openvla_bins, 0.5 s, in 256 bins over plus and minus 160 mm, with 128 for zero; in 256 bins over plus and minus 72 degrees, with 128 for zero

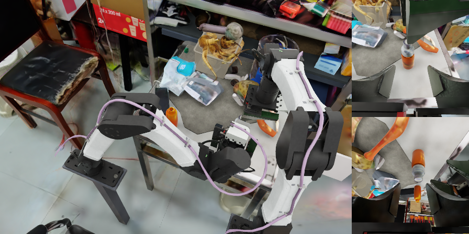R 233 -21 885, 2 52 85, -27 82 -50, 61. L 200 64 882, 45 -64 62, 89 36 -28, 78. Camera 854, 0 -58 -81

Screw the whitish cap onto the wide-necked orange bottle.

130 123 125 131 128 128 179 128 129 127 128 128 128 230
